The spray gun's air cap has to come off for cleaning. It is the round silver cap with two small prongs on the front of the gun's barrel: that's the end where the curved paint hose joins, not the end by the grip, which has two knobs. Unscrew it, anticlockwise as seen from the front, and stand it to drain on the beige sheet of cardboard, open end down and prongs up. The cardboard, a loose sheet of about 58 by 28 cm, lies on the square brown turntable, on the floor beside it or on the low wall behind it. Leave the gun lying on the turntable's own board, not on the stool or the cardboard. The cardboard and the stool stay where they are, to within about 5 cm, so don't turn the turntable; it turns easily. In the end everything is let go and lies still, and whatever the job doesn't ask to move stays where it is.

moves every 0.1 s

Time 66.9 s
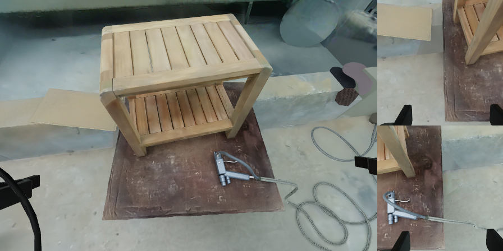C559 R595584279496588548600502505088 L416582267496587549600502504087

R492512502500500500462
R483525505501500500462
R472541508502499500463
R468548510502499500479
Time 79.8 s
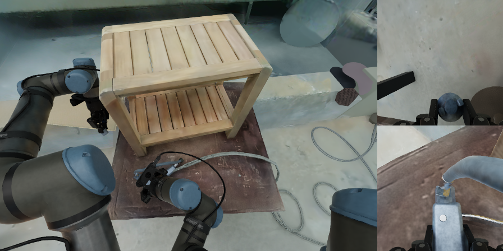C559 R454682288447579529550502586036 L394681351496590456517544588032

R500513500 L467531559519520509490
R500507500 L466529560519520509490
R500502500499501500514 L467527561519520509490
R500501500500501500514 L467528560519520509490
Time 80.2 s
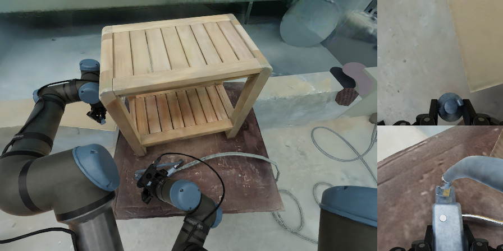C559 R454684288447579529551502586039 L381692374477596483536524590032

R500501500500500500514 L468527561519520509490
R500501500500500500508 L467526561520520509490
R508492496 L466527561519520509490
R514481492 L466526561519520508490
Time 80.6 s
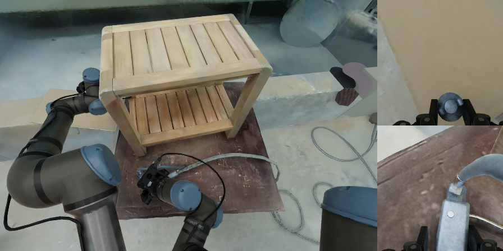C559 R456682287447580529551502586050 L369702396466593515557508582032

R521468489 L473533550515516507490
R523463487 L479539539512513505490
R521467488 L489539521507507503490
R517474490 L494534510503503501490
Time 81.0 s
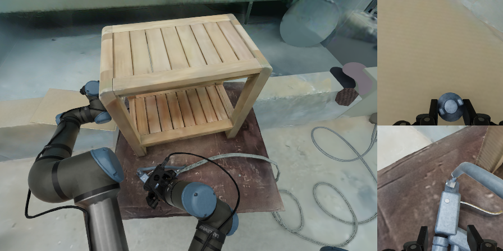C559 R463670283447580529551502586050 L362715409464587533568501573032

R509487495 L499520502
R504494498 L500508501
hold
hold
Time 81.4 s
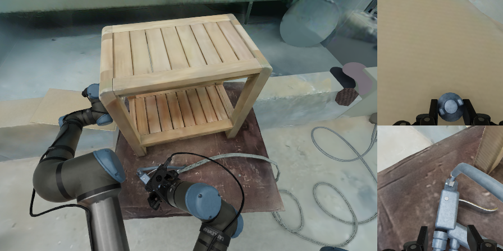C559 R465668282447579529551502586050 L362718409464587533568501573032

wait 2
L500500501
L500501501
hold
L500504499
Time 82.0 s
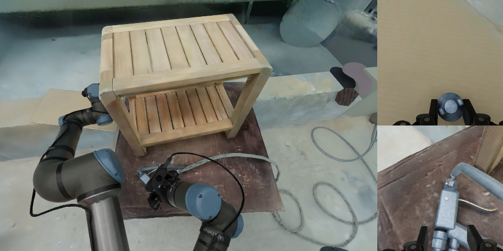C559 R465668282447580529551502586050 L362718410464587533568500574032

L500505499
L500504499
L500505499
L500505499
L500504500
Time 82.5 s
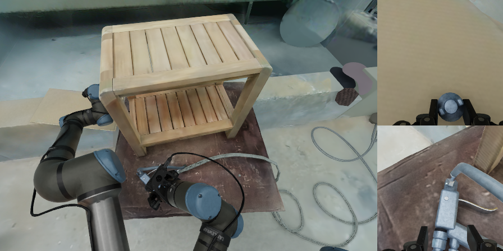C559 R465668282447580529551502586050 L362719409464587533568501574032

L500504500
L500504500
L500504499
L500504499
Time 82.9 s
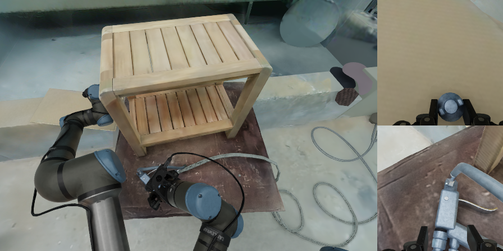C559 R465668282447580529551502586050 L362720410464587533568501574032

L500504499
L500505499
L500506499
L500506499
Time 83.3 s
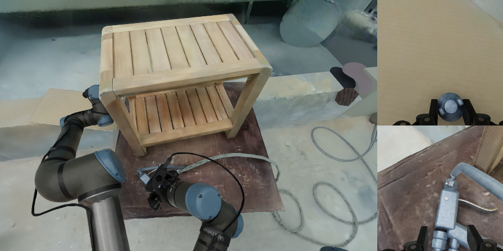C559 R465668282447580529551502586050 L362720410463587533568501574032

L500500500
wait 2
L500500501
L500499501
hold
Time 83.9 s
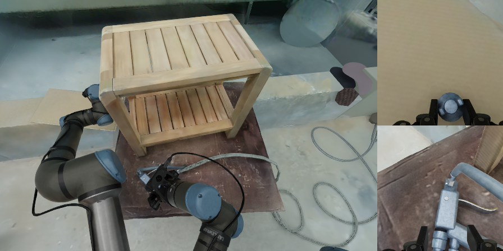C559 R465668282447580529551502586050 L361720410463587533568501574032

hold
hold
L500501500500500500521
L500501500500500500521
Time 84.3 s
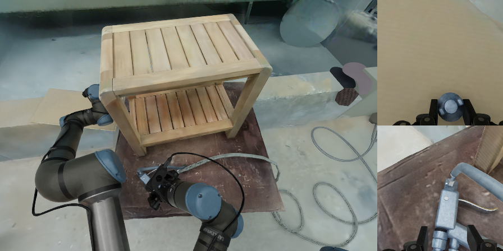C559 R465668282447580529551502586050 L361720410464587533568501574035

L500501500500500500521
L500501500500500500513
L501487500
L501473499
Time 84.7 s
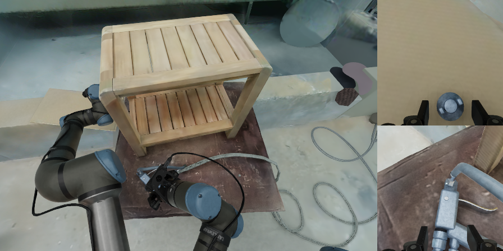C559 R465668282447580529551502586050 L362718410464587533568501574053

L505455495
L508448492
L509454492
L508464493
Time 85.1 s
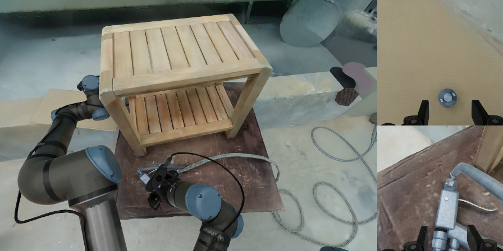C559 R465668282447580529551502586050 L364702407464587533568501574053

L504481496
L502490498
L500497501
L500497501
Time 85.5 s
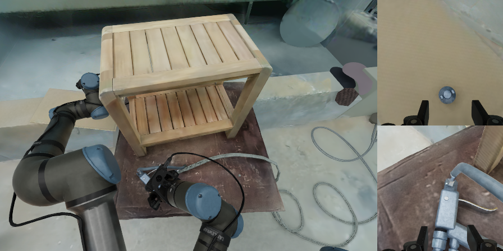C559 R465668282447580529551502586050 L365699406464587533568501574053

L500497501
hold
hold
hold
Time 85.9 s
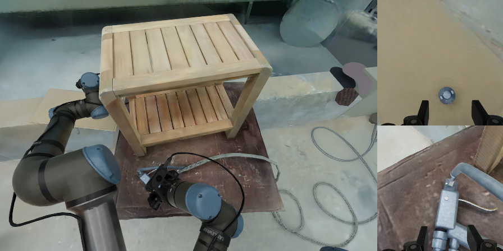C559 R465668282447580529551502586050 L365699407464587533568501574053

hold
hold
hold
hold
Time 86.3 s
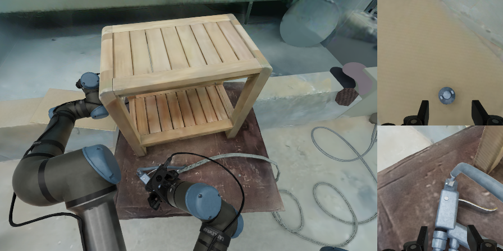C559 R465668282447580529551502586050 L365699407464587533568501574053

hold
hold
hold
hold
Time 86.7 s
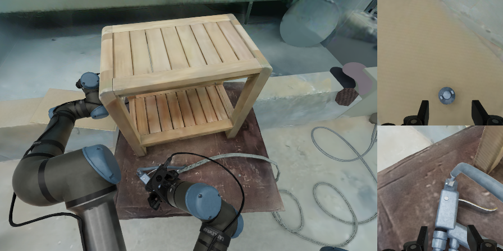C559 R465668282447580529551502586050 L365699407464587533568501574053

done
